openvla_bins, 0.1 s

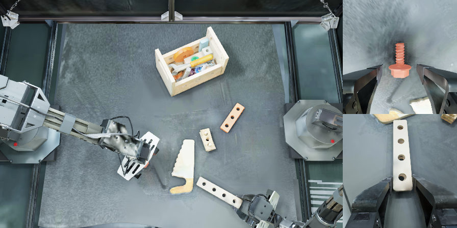R 204 276 977, -69 -20 69, 49 -83 25, 29. L -88 157 1010, 1 29 96, 59 -78 23, 53. Camera 1034, 0 -29 -96

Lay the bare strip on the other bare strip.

128 128 127 129 128 128 175 128 128 128 128 128 128 57
